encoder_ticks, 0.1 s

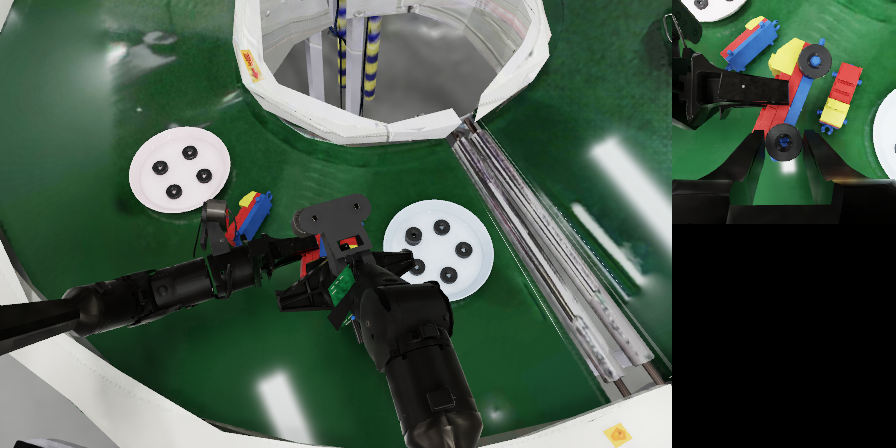R joints 29 97 -79 17 44 -13, 368 -38 169, 40 43 -81, 59 -79 -13, 27. L joints -25 111 -48 38 -57 -99, 404 -5 131, 59 -79 -13, 7 22 -97, 31. Camera 168 -115 748, 41 13 -90, 27 -96 -1
2374,3152,1148,2241,2550,1897,27,1760,3317,1501,2478,1403,926,31

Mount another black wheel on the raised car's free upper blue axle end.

2377,3156,1147,2238,2549,1900,0,1760,3317,1501,2478,1403,926,0
